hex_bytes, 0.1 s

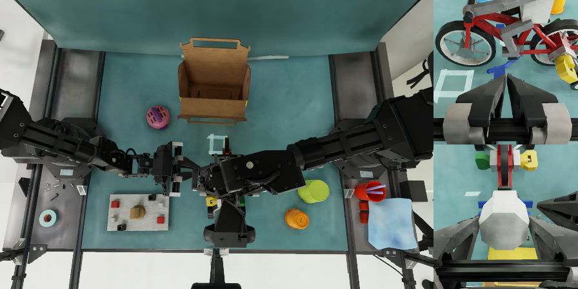R 28 565 32, 2 100 0, -100 2 1, 58. L -52 695 71, 91 42 -2, -2 0 -100, 0. Camera 784, 0 98 21, 100 0 0

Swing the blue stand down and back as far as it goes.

800800800800800800BDD8008097FF800800800FFF
